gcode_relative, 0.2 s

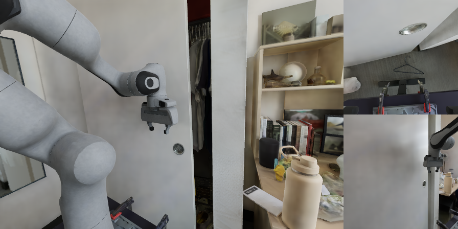R 332 -23 318, 1 3 -100, -11 -99 -3, 78. Camera -158 -408 490, 83 53 -17, 52 -85 -6

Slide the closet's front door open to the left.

G91 G1 X0.5 Y-17.1 Z-0.8 A3.4 B0.3 C-7.9 S78.0
